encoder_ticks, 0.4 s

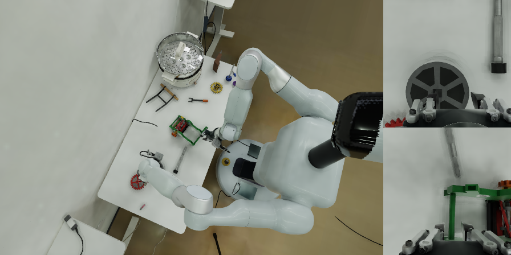R joints 38 76 -112 113 100 -26 41, 419 -25 78, 45 14 -88, 88 -26 40, 27. L joints -42 -73 131 -61 -64 8 46, 586 267 87, 0 1 -100, -100 3 0, 51. Camera 390 213 1336, 9 -21 -97, -93 -37 0
2484,2916,779,3337,3182,1754,2512,27,1573,1217,3539,1350,1317,2141,2571,51

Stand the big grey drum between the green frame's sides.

2484,2916,779,3337,3182,1754,2512,27,1590,1224,3522,1357,1326,2148,2568,51
